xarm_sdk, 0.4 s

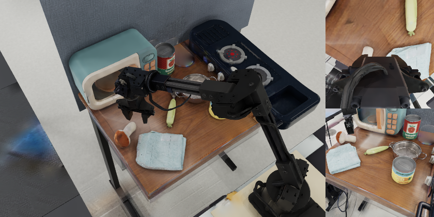R 366 168 76, -2 -10 -100, -76 -64 8, 41. Camera -85 380 790, 49 -32 -81, -54 -84 0
arm.set_servo_cartesian([365.8, 167.8, 75.7, 175.5, -3.4, -49.6])
arm.set_gripper_position(620)

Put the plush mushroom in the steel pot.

arm.set_servo_cartesian([372.9, 187.1, 70.8, 177.8, -1.5, -56.6])
arm.set_gripper_position(615)
